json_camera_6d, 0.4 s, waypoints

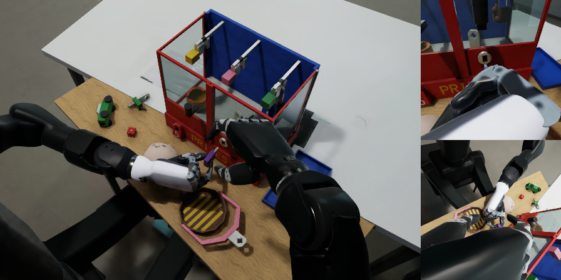R 7 25 593, -63 32 71, -23 -95 22, 45, tips -22 101 166, -25 164 181, -27 98 112, -47 103 114, -63 103 107. L -4 46 825, 70 -32 64, 65 65 -40, 12, tips 47 115 157, 49 153 160, 42 111 102, 62 113 95, 78 117 89. Camera 821, 0 -54 -84
{"right": {"position": [0.007, 0.025, 0.593], "rotation": [-0.742, 0.023, -0.670, -0.228, -0.948, 0.220], "gripper": 0.045, "thumb": [-0.022, 0.101, 0.166], "index": [-0.025, 0.164, 0.181], "middle": [-0.027, 0.098, 0.112], "ring": [-0.047, 0.103, 0.114], "little": [-0.063, 0.103, 0.107]}, "left": {"position": [-0.004, 0.046, 0.825], "rotation": [0.286, -0.692, -0.662, 0.650, 0.648, -0.397], "gripper": 0.012, "thumb": [0.047, 0.115, 0.157], "index": [0.049, 0.153, 0.160], "middle": [0.042, 0.111, 0.102], "ring": [0.062, 0.113, 0.095], "little": [0.078, 0.117, 0.089]}}

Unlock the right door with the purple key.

{"right": {"position": [0.007, 0.025, 0.593], "rotation": [-0.742, 0.023, -0.670, -0.228, -0.948, 0.221], "gripper": 0.050, "thumb": [-0.022, 0.101, 0.165], "index": [-0.025, 0.164, 0.181], "middle": [-0.027, 0.098, 0.112], "ring": [-0.047, 0.103, 0.114], "little": [-0.063, 0.103, 0.107]}, "left": {"position": [-0.001, 0.040, 0.827], "rotation": [0.291, -0.699, -0.653, 0.637, 0.651, -0.414], "gripper": 0.000, "thumb": [0.047, 0.115, 0.157], "index": [0.049, 0.153, 0.161], "middle": [0.042, 0.111, 0.102], "ring": [0.062, 0.113, 0.095], "little": [0.078, 0.117, 0.089]}}
